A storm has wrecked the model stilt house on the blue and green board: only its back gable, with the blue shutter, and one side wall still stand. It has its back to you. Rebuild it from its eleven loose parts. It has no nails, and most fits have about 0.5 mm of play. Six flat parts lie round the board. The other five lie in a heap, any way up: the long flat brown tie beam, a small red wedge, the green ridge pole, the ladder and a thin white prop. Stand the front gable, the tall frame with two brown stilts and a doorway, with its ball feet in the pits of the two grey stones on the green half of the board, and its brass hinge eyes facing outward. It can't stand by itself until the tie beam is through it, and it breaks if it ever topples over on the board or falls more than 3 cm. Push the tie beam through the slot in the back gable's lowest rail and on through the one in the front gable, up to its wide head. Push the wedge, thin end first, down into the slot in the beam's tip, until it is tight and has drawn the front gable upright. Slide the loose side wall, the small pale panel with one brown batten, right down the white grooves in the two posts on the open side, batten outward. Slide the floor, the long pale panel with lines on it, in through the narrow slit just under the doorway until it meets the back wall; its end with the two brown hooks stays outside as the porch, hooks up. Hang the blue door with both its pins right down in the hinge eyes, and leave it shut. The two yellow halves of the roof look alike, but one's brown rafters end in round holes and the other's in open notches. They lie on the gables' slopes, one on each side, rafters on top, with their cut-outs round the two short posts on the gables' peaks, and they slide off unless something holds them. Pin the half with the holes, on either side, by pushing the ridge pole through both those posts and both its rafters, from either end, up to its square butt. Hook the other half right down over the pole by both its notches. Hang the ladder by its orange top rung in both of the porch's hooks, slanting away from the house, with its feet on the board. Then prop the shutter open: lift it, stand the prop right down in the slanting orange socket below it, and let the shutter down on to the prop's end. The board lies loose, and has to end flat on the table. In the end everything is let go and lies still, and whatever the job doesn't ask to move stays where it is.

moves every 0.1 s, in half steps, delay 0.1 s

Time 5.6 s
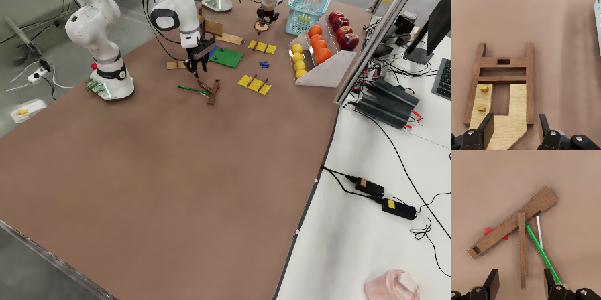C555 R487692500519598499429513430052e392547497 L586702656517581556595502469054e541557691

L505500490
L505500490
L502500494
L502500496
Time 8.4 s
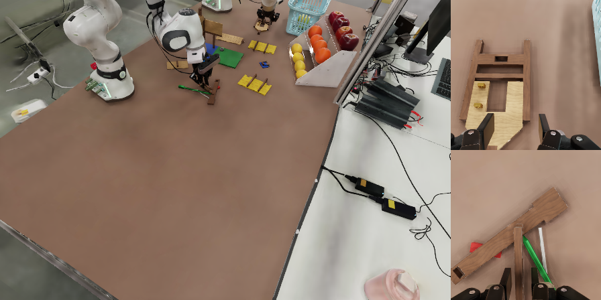C555 R492708497518598500430513430024e416552486 L587702655518582555595500469054e541557690

R502502506
R502500504
R502500504
R500500504
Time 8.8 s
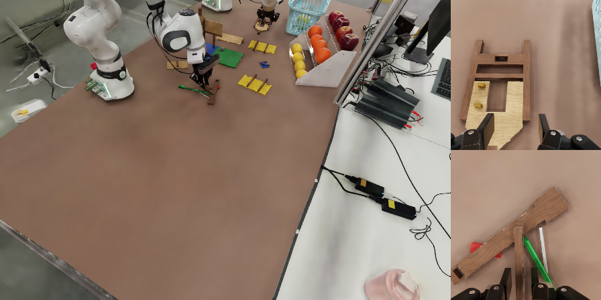C555 R492708497518598500430513430024e417552486 L587702655518582555595500469054e541557690

hold
hold
hold
R500500500500500500476
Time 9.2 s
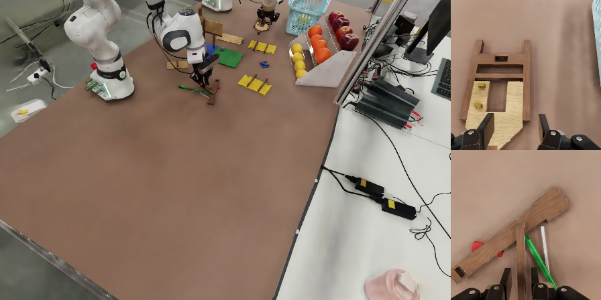C555 R492708498518598500430513430024e417552486 L587702655518582555595500469054e541557690

R500500500500500500476
R500500500500500500480
R500500500500500500489
R500500500500500500493
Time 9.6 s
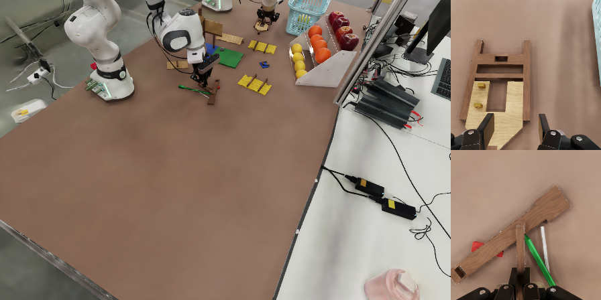C555 R492708498518598500430513430008e417552486 L587702655518582555595500469054e541557690

R500500500500500500493
R500500500500500500493
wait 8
R504488498
R508476497502500498493
R510464495
R511456487502498498493
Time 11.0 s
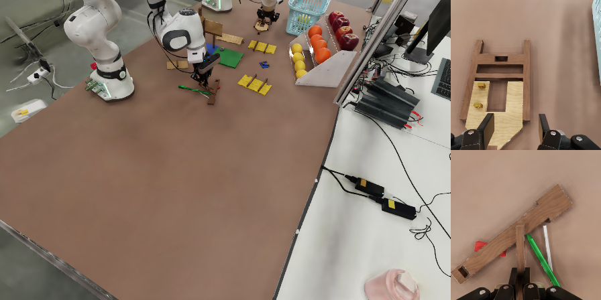C555 R493707499519598502429515432008e416552487 L587702655518582555595500469054e541557690

R516458479504496494493
R520466473509494493493
R522474474511492489493
R530480474515492487493
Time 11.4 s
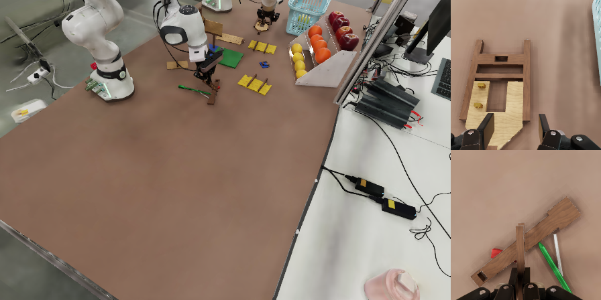C555 R498702497523597507429522434008e413551489 L587702655518582555595500469054e541557690

R540486477517492485493
R548492479519492483492
R551500484521492484492
R553504488521492484493
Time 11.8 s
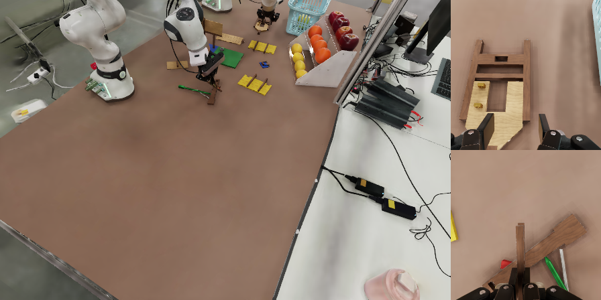C555 R502700494530594514431531435008e414551488 L587702655518582555595500469054e541557690

R555508490523492484492
R557508494525492484493
R556508496525492484493
R558506498525492482492e530536392
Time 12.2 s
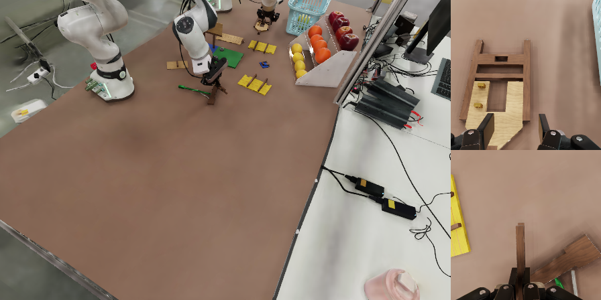C555 R510701490537590524435543437008e420554477 L587702655518582555595500469054e541557690

R558504498525494482493e526540392
R558504500528494480493
R558504498528494480493
R558502498528494480492
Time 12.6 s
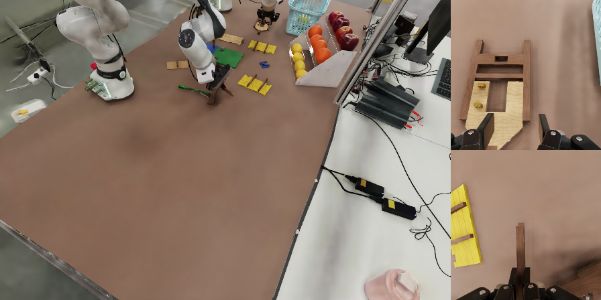C555 R517702488542584533439554441008e424559464 L587702655518582555595500469054e541557690

R558502498528494480493
R558502498526496478493
R556504496526496478492
R557506494526496478493
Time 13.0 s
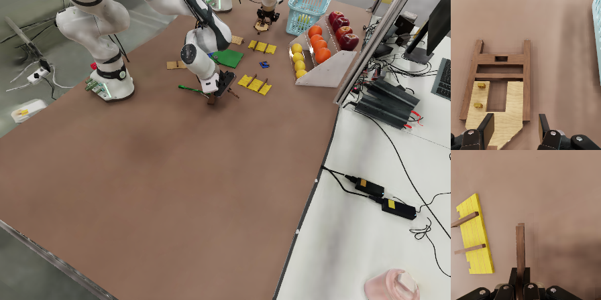C555 R523704487547577543444564447008e426565453 L587702655518582555595500469054e541557690

R553512494521496482493
R544516495515496483493
R538516499511496487493
R532514502509496489493e516532475
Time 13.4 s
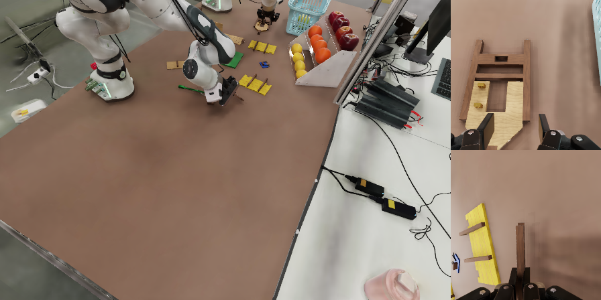C555 R528707485551571549447570452008e428571446 L587702655518582555595500469054e541557690

R528510504507496490493
R524504506505496490493
R519504507503496492493
R515504509501496492493
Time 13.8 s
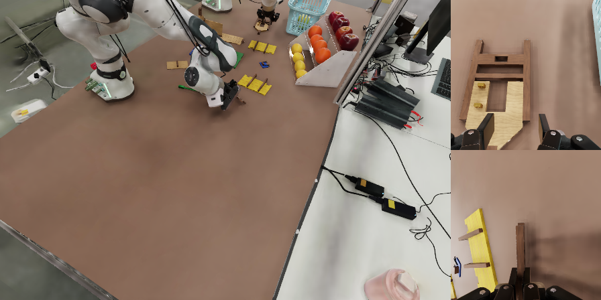C555 R531710484552568551449573455008e430576442 L587702655518582555595500469054e541557690

R513502509501496492493
R511502509501496492493
R512500507500496494493
R510500507500498494493
